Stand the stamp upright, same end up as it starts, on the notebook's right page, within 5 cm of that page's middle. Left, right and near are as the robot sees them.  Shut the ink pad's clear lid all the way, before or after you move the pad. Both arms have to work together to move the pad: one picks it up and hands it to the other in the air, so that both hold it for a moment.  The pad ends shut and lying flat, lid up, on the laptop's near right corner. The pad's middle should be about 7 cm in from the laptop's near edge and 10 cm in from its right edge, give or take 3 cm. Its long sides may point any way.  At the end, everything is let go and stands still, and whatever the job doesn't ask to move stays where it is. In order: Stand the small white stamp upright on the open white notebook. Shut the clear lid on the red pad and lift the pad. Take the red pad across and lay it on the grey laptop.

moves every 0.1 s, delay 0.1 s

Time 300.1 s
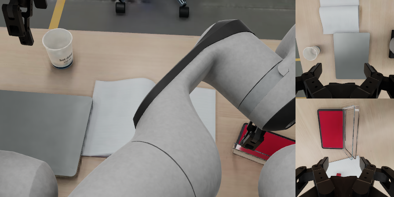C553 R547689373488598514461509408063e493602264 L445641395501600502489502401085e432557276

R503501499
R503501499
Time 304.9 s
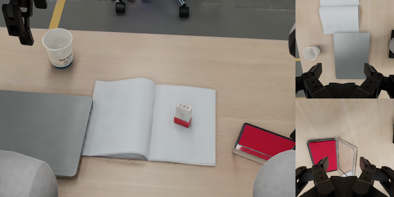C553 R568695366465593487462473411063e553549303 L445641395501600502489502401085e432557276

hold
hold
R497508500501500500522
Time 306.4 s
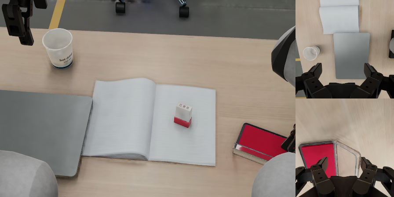C553 R565704366467594488461475411053e558550311 L445641395501600502489502401085e432557276

R504494519500500503485
R504496515499500502471
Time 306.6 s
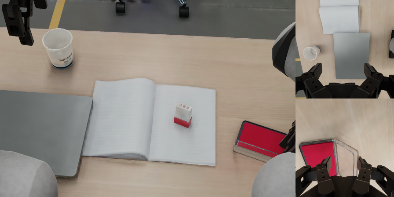C553 R565703368467594489462476411042e558550311 L445641395501600502489502401085e432557276

R504498510499500502482
R503500507499500502462
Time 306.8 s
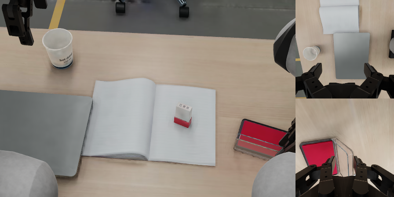C553 R566702369467594489462476411024e558550311 L445641395501600502489502401085e432557276

R502502505499501502476
R502502505499501502477
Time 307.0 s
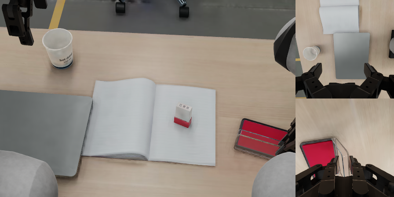C553 R566701370467594489462476411008e558550311 L445641395501600502489502401085e432557276

R501504502498501503492
R501505500498500503494
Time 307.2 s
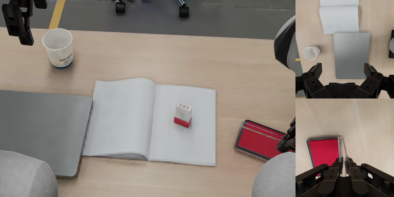C553 R566701370467594489462476411006e558550311 L445641395501600502489502401085e432557276

R501505501498500502494
R501504503499500502494
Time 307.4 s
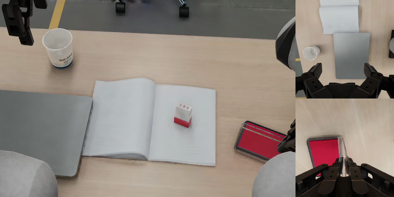C553 R566701370466593489462475411006e558550312 L445641395501600502489502401085e432557276

R500504504
R500504503
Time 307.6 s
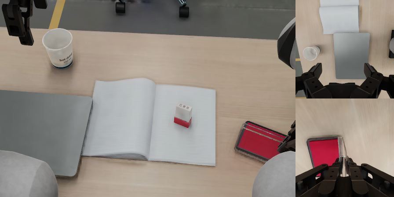C553 R566701370465593488461474411006e559550312 L445641395501600502489502401085e432557276

R499504503
R499504502
